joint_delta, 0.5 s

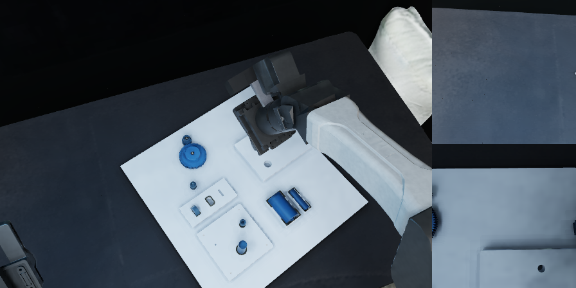R joints 4 111 89 -41 -4 -9, 436 -217 85, 46 10 -88, 24 -97 1, 34. L joints 0 71 69 -41 0 -1, 330 251 208, 73 0 -69, 1 -100 1, 74. Camera 148 7 755, 42 -18 -89, -37 -93 1

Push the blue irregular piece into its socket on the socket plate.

R424563573507436408499
